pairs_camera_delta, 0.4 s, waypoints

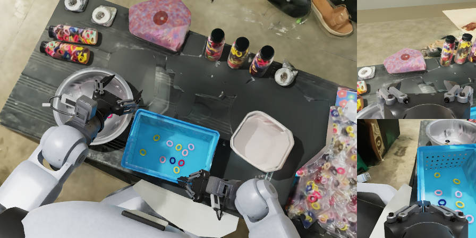R -6 182 1164, -67 -6 74, 28 -94 18, 2. L -141 -99 1080, 39 -55 74, 87 47 -12, 90. Camera 1260, 0 -22 -98

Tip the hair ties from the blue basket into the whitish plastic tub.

R: position x=+0 y=+0 z=+0 rotation rx=+0.0 ry=+0.0 rz=+0.1 grip=-2
